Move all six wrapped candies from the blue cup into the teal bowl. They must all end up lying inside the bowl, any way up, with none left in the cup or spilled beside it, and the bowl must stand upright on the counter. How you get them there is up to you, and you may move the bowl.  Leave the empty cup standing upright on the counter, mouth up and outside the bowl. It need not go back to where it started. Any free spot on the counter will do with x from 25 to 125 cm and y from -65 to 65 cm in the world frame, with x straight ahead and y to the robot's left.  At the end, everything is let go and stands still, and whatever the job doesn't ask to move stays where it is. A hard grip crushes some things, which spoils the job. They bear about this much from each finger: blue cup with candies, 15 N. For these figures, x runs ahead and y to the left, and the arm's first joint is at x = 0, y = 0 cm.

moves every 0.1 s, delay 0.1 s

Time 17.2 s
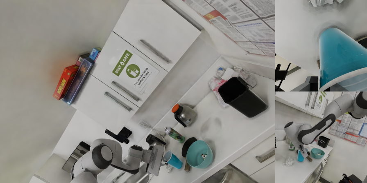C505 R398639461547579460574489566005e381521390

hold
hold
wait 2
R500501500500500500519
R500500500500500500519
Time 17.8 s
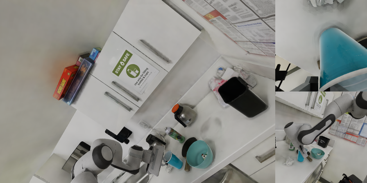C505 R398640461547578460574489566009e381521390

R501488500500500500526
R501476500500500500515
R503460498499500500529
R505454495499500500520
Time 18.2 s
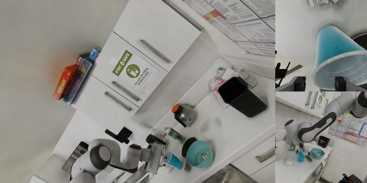C505 R399636461548578460574489566039e380519389

R511454493500500501531
R514456491500500501519
R514465491500500501511
R512473492
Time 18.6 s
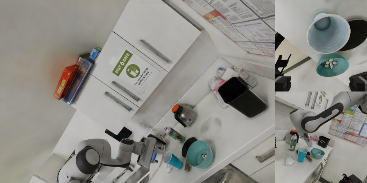C505 R403617459547578460574489566079e376511380

R505488495
R502497497
R498502499
hold
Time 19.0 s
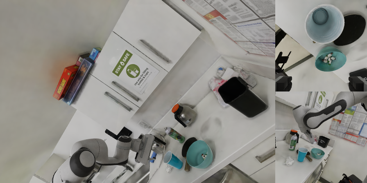C505 R406610458547579460574489566077e375508375

hold
hold
hold
hold
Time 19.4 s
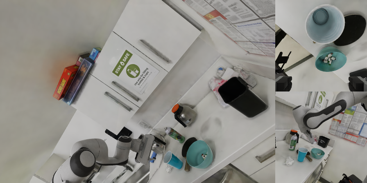C505 R406610458547579460574489566077e375508376

hold
hold
hold
hold
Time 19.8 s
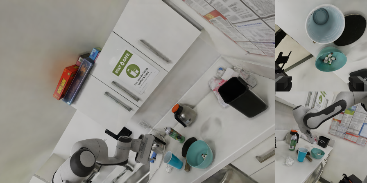C505 R406610458547579460574489566077e375508376

hold
hold
hold
hold
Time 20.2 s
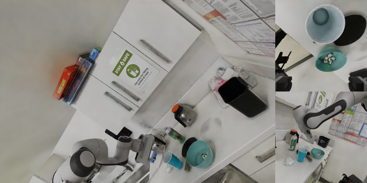C505 R406610458547579460574489566077e375508376

done
